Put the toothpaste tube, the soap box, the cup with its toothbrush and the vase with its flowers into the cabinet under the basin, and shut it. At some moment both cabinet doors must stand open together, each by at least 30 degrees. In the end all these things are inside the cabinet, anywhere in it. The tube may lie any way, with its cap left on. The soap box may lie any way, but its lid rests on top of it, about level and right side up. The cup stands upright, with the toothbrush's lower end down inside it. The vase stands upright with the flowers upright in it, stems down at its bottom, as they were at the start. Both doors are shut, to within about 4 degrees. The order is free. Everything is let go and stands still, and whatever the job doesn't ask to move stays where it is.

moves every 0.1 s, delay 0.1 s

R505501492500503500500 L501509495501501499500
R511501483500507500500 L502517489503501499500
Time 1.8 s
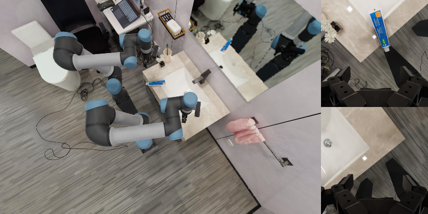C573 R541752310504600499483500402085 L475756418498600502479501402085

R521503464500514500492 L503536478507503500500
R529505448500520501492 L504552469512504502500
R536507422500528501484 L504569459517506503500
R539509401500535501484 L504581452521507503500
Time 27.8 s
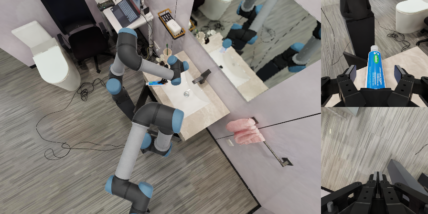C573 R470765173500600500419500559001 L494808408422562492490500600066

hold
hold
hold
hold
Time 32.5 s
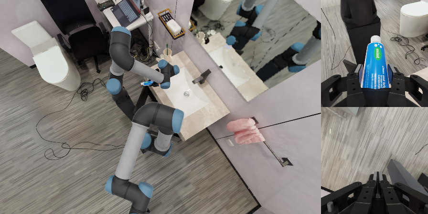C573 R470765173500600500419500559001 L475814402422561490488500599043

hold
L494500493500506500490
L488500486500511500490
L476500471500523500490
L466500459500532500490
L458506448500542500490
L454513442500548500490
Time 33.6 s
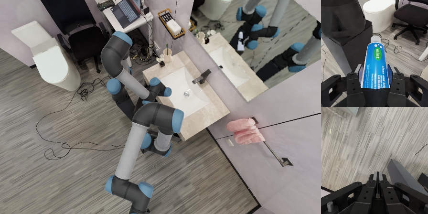C573 R470765173500600500419500559001 L459820382428561533542500591043

L499593473500536500490
L506600479500532500490
L511604485500529500490
L514606489500527500490
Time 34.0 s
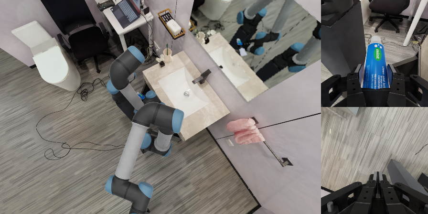C573 R470765173500600500419500559001 L458841374442562553567500574043

L515607494500524500490
L516607498500523500490
L515608503500521500490
L514608507500519500490
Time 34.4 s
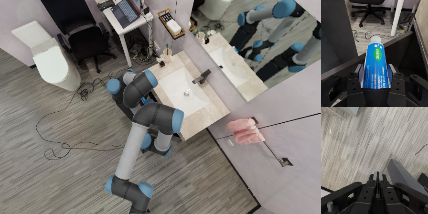C573 R470765173500600500419500559001 L462866372454562564581500558043

L514608513500517500490
L513607518500516500490
L516606525500514500490
L518604530500514500490
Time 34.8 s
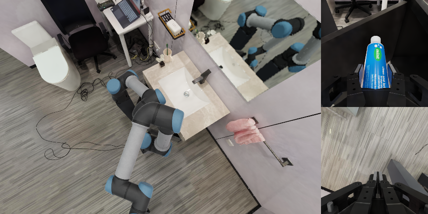C573 R470765173500600500419500559001 L465891374464562570589500546043

L524601536500514500490
L529598540501515500490
L538593543501519500490
L546589544501523500490
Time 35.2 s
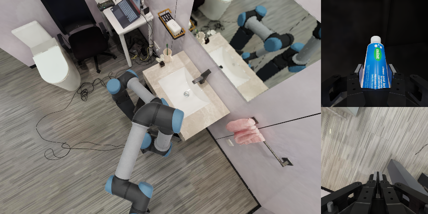C573 R470765173500600500419500559001 L471915381473562574594500535043

L558580544500526500490
L567573543500528500490
L578562538500528500490
L586555534501528500490
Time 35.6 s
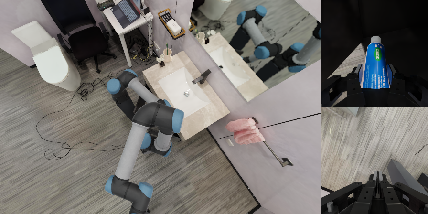C573 R470765173500600500419500559001 L485935391489562578599500515043

L592546523501524500490
L595540513501521500490
L588530501501516500490
L581523492501512500490
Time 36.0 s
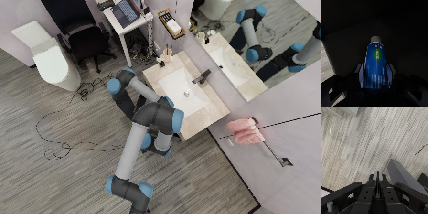C573 R470765173500600500419500559001 L506947395505562578600500493043

L564521490501508500490
L549521491501506500490
L533521495501504500490
L522521499501503500490
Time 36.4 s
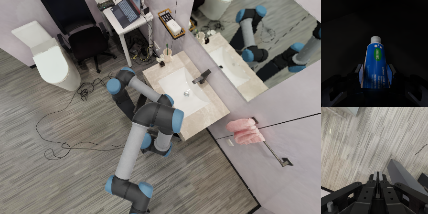C573 R470765173500600500419500559001 L523952392512562578599499485043

L512516501
L506511503
L502507503
L500504503
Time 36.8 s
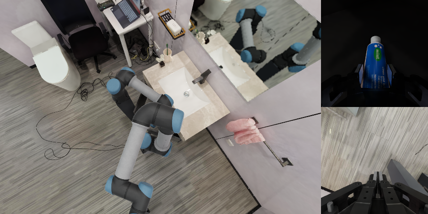C573 R470765173500600500419500559001 L528956391514562578599499483043

L499503504
L499502504
L499502503
L499501503
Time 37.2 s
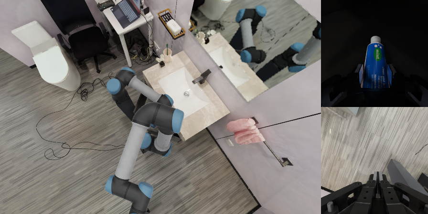C573 R470765173500600500419500559001 L528957392514561578599499483043

hold
hold
hold
hold
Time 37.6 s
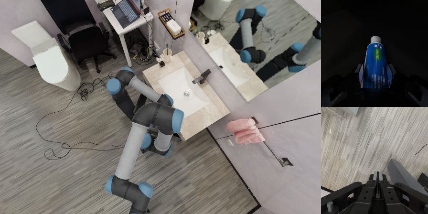C573 R470765173500600500419500559001 L527957393514561578599500483043

hold
L500500499500500500523
L500500499500500500523
L500500499500500500523
L500499499500500500523
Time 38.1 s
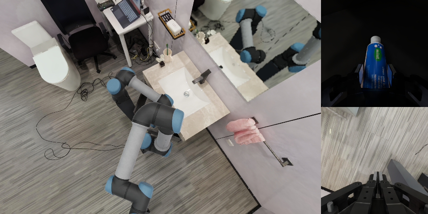C573 R470765173500600500419500559001 L527957393514561578599500483047

L500495497500500500515
L499490494
L499484490
L499479486
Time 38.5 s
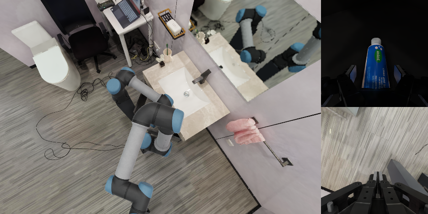C573 R470765173500600500419500559001 L527956392514561578599500483066

L499479485
L500480485
L500485488
L501490491
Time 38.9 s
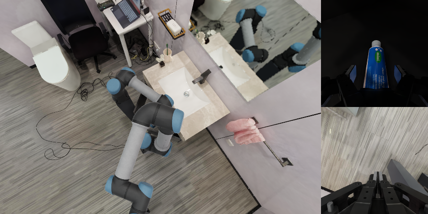C573 R470765173500600500419500559001 L527952390514561578599500483066

L501494494
L501496496
L501497497
L502498497
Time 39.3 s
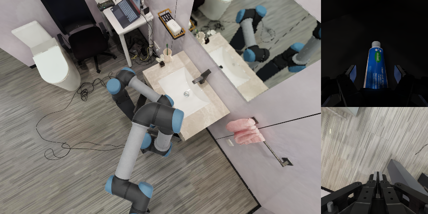C573 R470765173500600500419500559001 L526950388514561578599500483066

L502499498
L501499498
hold
hold
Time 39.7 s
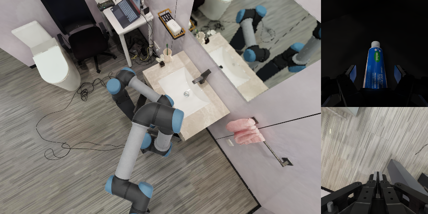C573 R470765173500600500419500559001 L527949388514561578599500483066

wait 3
L490497503499498499500
L481494506497496497500
L460488510495492494500
L442483513494489491500
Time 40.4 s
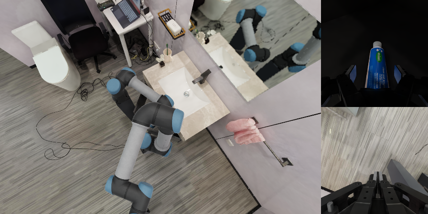C573 R470765173500600500419500559001 L525949388513562578599499484066

L420477512494483489500
L404472510495479488500
L396461503497473490500
L393452497499469493500
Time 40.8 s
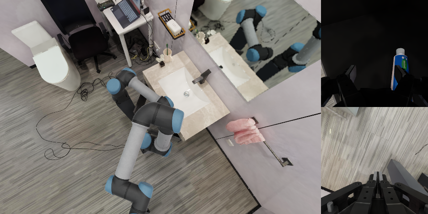C573 R470765173500600500419500559001 L507944391509565576599490497066

L401436490501468497500
L410422486503468500500
L423409482505474502500
L433399479506480503500
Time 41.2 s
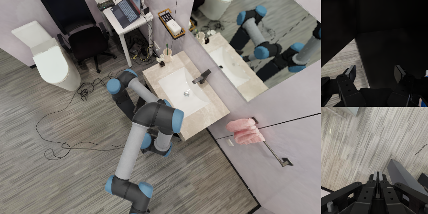C573 R470765173500600500419500559001 L483930390491565576597487522066

L444392479507487504500
L451388479507492505500
L460384482507496505500
L467382484507499505500
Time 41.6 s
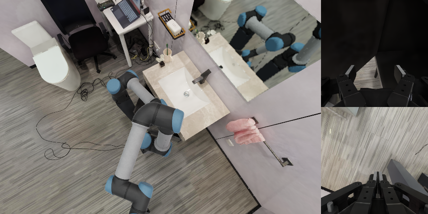C573 R470765173500600500419500559001 L469905384479560577593488534066

L475380489506501504493
L480378493505503504493
L487378498504504503489
L491377502503505503489
